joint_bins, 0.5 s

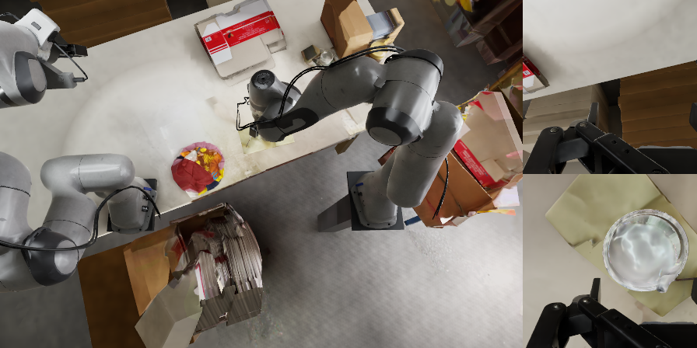R joints 66 15 -6 -135 2 151 -3, 259 -35 70, 0 0 -100, -86 51 0, 87. L joints 2 -64 9 -160 4 126 4, 350 537 418, 50 1 -86, -2 100 -1, 88. Camera -247 -8 1247, 25 -2 -97, -2 -100 1

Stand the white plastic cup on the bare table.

128 124 129 111 128 141 128 254 128 128 128 128 128 128 128 255
